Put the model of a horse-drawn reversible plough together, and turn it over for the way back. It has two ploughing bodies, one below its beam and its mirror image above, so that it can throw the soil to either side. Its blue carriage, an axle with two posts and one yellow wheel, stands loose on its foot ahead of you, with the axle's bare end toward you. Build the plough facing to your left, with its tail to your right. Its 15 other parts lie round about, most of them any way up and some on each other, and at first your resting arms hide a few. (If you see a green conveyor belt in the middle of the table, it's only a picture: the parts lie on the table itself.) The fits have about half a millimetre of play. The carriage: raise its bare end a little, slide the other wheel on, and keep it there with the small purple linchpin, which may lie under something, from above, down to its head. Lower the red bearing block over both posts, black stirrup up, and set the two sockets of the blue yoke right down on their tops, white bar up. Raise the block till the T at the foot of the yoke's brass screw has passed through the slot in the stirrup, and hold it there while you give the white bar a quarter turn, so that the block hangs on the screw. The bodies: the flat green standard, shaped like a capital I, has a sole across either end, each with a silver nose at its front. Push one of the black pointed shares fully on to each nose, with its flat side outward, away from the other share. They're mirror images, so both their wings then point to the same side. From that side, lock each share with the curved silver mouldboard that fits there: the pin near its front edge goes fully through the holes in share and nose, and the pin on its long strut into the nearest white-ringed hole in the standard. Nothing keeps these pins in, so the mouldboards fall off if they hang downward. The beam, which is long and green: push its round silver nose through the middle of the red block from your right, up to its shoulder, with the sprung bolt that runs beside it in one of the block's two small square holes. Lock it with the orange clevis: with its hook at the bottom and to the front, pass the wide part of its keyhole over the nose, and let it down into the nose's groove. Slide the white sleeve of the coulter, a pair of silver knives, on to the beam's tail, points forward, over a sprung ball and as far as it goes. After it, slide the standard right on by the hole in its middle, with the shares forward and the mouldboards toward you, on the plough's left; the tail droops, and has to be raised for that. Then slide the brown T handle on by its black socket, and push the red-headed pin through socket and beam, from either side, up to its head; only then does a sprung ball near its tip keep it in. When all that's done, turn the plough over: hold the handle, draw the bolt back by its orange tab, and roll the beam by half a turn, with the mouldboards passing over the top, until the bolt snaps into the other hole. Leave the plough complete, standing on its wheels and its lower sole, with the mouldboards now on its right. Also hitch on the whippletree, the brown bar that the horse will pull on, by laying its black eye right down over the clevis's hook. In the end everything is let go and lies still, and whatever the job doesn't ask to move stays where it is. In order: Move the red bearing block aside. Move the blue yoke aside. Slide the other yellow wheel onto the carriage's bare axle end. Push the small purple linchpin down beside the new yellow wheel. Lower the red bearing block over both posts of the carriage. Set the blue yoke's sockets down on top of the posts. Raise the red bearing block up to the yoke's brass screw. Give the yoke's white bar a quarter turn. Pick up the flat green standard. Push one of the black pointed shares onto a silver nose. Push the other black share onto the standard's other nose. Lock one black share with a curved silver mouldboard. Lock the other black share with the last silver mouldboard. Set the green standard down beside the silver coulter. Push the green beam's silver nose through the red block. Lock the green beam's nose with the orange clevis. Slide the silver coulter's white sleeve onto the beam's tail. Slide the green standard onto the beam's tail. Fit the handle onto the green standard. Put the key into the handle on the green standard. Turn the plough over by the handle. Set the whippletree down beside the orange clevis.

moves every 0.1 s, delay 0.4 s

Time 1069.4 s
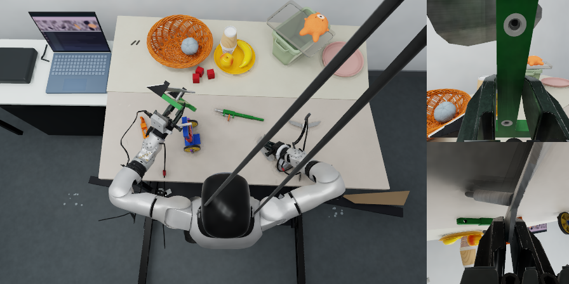C572 R551754332446563556420482443005e585687280 L476697350557469576581506441020e432703275

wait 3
R500485500500500501496 L513505479504512501490
R499469500 L526510458508525502490
R493451498495500507496 L535512442511534503490
R485445495489498512496 L538511438512536503490
R478442495483497520496 L538513437512536502490
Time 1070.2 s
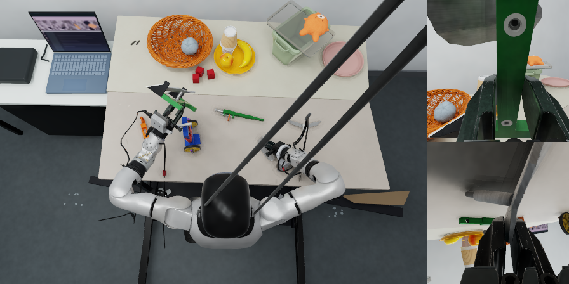C572 R552753332447563557419482444005e585687279 L477697349558469575580506440020e432703275

R475443495479497524496 L538515437511537502490
R472448497476498530496 L524510458507524502490
R468451498475498534496 L511506480503511501490
R467457500475498536496 L502502494
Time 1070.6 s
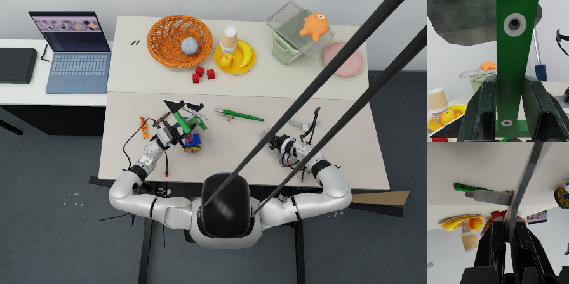C572 R551736333442561554420473446005e585681273 L488701331583465544552517416020e432706274

R467458502476499536496 L501502497
R467461503476499536496 L501502498
R468463503475499537496e489510525 L501502499
R469463503475500537496e490513523 L501502499
